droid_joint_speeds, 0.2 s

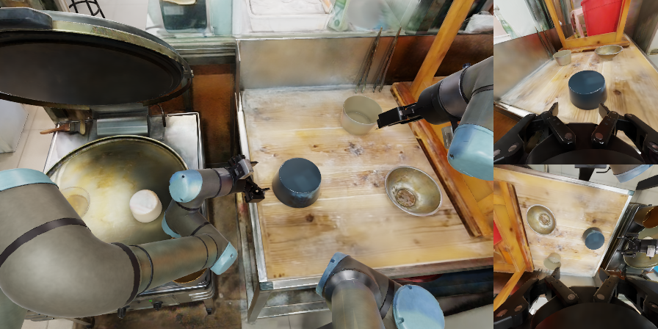R joints 45 -127 112 -96 -72 -41, 373 -470 424, 47 0 -88, -2 100 -1, 87. L joints 30 -51 105 -199 -99 -159, 468 -204 116, 27 -77 -58, -96 -19 -20, 88. Camera 6 1 940, 52 -17 -83, -25 -97 5

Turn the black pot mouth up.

[0.00, 0.00, 0.00, 0.00, 0.00, 0.00, 0.00, -0.06, 0.48, -0.19, -0.40, -0.16, -0.52, 0.00]
